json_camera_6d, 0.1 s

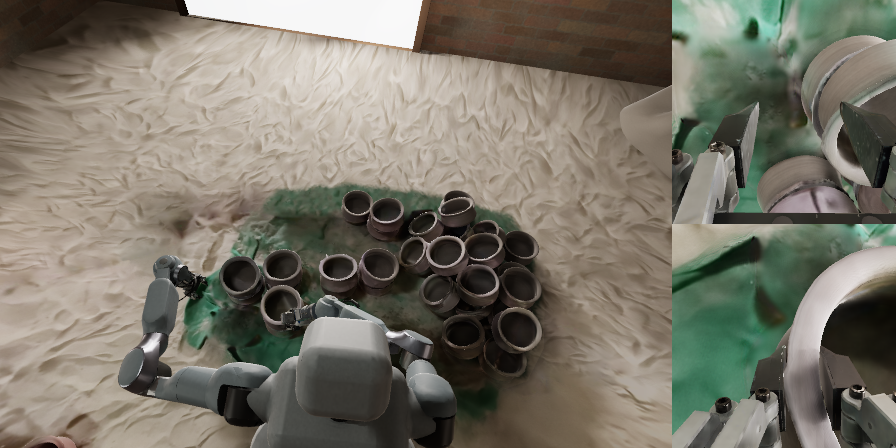R -244 430 1466, -72 36 59, -18 -92 35, 20. L -558 284 1440, 6 44 90, 29 -87 40, 51. Camera 1626, 1 -56 -83
{"right": {"position": [-0.244, 0.430, 1.466], "rotation": [-0.667, -0.146, -0.730, -0.176, -0.922, 0.345], "gripper": 0.020}, "left": {"position": [-0.558, 0.284, 1.440], "rotation": [-0.956, -0.232, 0.177, 0.286, -0.870, 0.402], "gripper": 0.051}}

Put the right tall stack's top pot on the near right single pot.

{"right": {"position": [-0.244, 0.432, 1.467], "rotation": [-0.670, -0.145, -0.728, -0.177, -0.921, 0.347], "gripper": 0.000}, "left": {"position": [-0.558, 0.284, 1.440], "rotation": [-0.957, -0.232, 0.177, 0.285, -0.870, 0.403], "gripper": 0.052}}
